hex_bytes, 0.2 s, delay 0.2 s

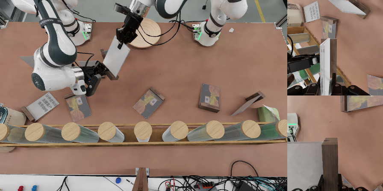R -210 756 426, 50 70 51, -49 71 -50, 24. L -116 661 517, -48 73 -48, 60 67 43, 17. Camera 1046, 0 94 35, 100 0 0

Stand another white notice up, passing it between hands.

800800800800800800FEB8037FE801800800800FFC
